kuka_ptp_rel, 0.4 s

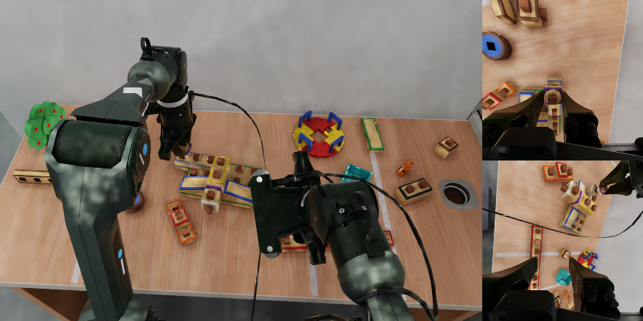R joints 10 51 -35 0 50 -92, 203 -107 143, 46 10 -88, 86 20 47, 52. L joints -6 111 -83 -1 67 -86, 377 124 73, 1 0 -100, 99 -15 1, 30. Camera -112 -31 712, 58 3 -81, 6 -100 0

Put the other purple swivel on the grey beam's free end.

R: GRIP(53.2)
L: PTP_REL {A1 -0.09, A2 -0.05, A3 0.01, A4 0.01, A5 0.06, A6 -0.10}
L: GRIP(0.0)
